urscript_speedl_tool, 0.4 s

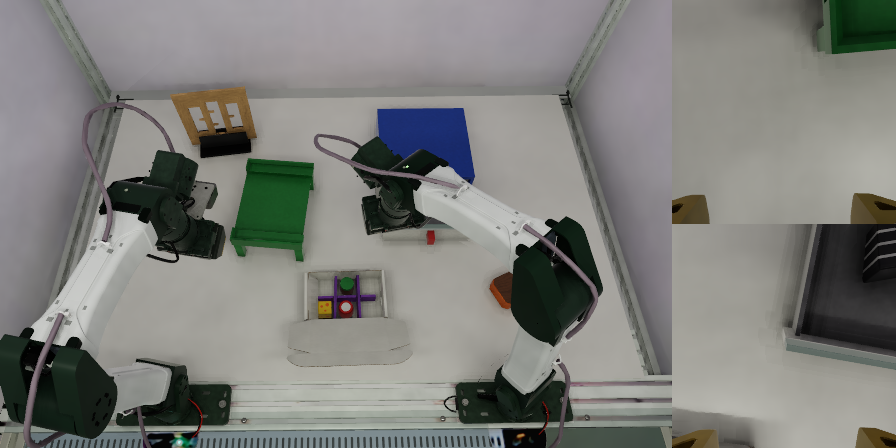R 92 834 481, -2 96 28, 98 -4 18, 44. L -253 801 416, 5 97 26, 99 0 -17, 47. Camera 954, -1 87 50, 100 1 0

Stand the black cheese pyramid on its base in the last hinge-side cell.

speedl(in_tool([0.065, 0.096, 0.023, 0.03, 0.03, -0.12]), a=5) # right
rq_move(134) # right
speedl(in_tool([0.000, 0.000, 0.000, 0.00, 0.00, 0.00]), a=5) # left
rq_move(124) # left
